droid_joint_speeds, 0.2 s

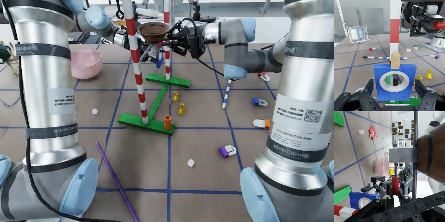R joints 92 -64 118 -195 -23 -128, 548 26 249, 27 93 -26, 7 24 97, 14. L joints -86 -131 -79 -103 28 138, 626 45 138, -27 -90 -34, -96 28 0, 87. Camera -133 -7 579, 68 2 -73, 2 -100 -2

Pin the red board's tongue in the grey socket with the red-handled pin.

[0.00, 0.00, 0.00, 0.00, 0.00, 0.00, 1.00, 0.13, 0.01, 0.12, -0.26, 0.12, 0.16, 0.00]
